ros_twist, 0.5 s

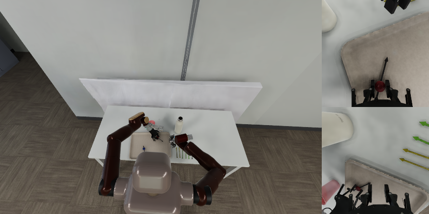R 431 -101 82, 32 21 -92, -88 -30 -37, 27. L 501 30 17, -15 -48 -86, -96 29 0, 23. Camera -118 -35 1232, 63 4 -77, 7 -100 1

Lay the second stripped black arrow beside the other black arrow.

right_twist: {linear: {x: 0.011, y: 0.056, z: 0.001}, angular: {x: -0.01, y: 0.00, z: -0.01}}
right_gripper: {position: 0.028}
left_twist: {linear: {x: -0.004, y: 0.003, z: 0.030}, angular: {x: -0.01, y: 0.00, z: 0.06}}
left_gripper: {position: 0.010}
